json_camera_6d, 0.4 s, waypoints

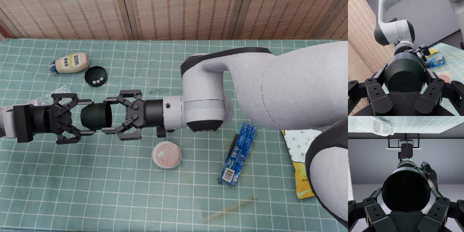R -182 -1 700, -100 5 1, 4 93 -37, 73. L -226 4 697, 100 -5 1, 4 99 13, 68. Camera 850, -3 -37 -93
{"right": {"position": [-0.182, -0.001, 0.700], "rotation": [0.024, 0.371, 0.928, 0.041, 0.928, -0.371], "gripper": 0.073}, "left": {"position": [-0.226, 0.004, 0.697], "rotation": [0.017, 0.131, -0.991, 0.044, 0.990, 0.132], "gripper": 0.068}}

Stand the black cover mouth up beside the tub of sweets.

{"right": {"position": [-0.183, -0.001, 0.700], "rotation": [0.022, 0.371, 0.928, 0.041, 0.928, -0.371], "gripper": 0.033}, "left": {"position": [-0.223, 0.003, 0.693], "rotation": [-0.002, 0.137, -0.991, 0.049, 0.989, 0.137], "gripper": 0.034}}
